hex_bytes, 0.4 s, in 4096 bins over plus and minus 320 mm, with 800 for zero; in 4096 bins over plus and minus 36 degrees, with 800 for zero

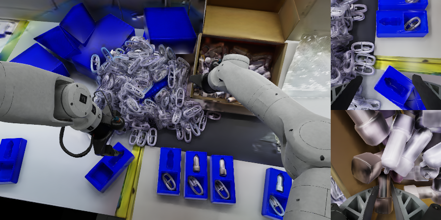R 132 768 486, -27 88 38, 93 34 -11, 22. L -140 681 231, 34 94 -3, -7 -1 -100, 81. Camera 838, 0 90 45, 100 0 0

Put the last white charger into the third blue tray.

7E97F57A180280D80AEE780080080080080080000D
